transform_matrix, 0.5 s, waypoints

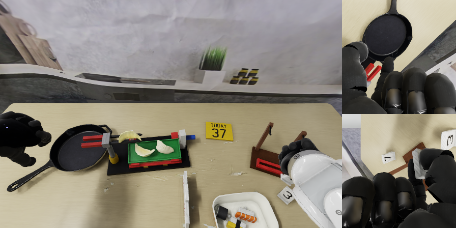R 383 -353 141, -22 -38 -90, -93 35 8, 6, tips -29 -154 181, -15 -163 178, -26 -129 97, -21 -133 86, 2 -125 79. L 413 332 222, 0 8 -100, 100 0 0, 33, tips -39 128 201, -18 166 196, -20 121 110, -9 124 99, -1 121 84. Camera 163 -12 615, 70 1 -72, 0 -100 -1
right matrix: -0.287 -0.932 -0.221 0.383 -0.856 0.354 -0.376 -0.353 0.429 0.082 -0.900 0.141; gripper: 0.006; thumb: -0.029 -0.154 0.181; index: -0.015 -0.163 0.178; middle: -0.026 -0.129 0.097; ring: -0.021 -0.133 0.086; little: 0.002 -0.125 0.079
left matrix: -0.002 1.000 -0.005 0.413 0.996 0.003 0.084 0.332 0.084 -0.005 -0.996 0.222; gripper: 0.033; thumb: -0.039 0.128 0.201; index: -0.018 0.166 0.196; middle: -0.020 0.121 0.110; ring: -0.009 0.124 0.099; little: -0.001 0.121 0.084

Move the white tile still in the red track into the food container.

right matrix: -0.306 -0.947 -0.097 0.342 -0.945 0.290 0.151 -0.297 -0.115 0.138 -0.984 0.137; gripper: 0.000; thumb: -0.029 -0.155 0.181
left matrix: -0.002 1.000 -0.005 0.413 0.997 0.002 0.083 0.332 0.083 -0.005 -0.997 0.222; thumb: -0.039 0.127 0.201; index: -0.018 0.166 0.197
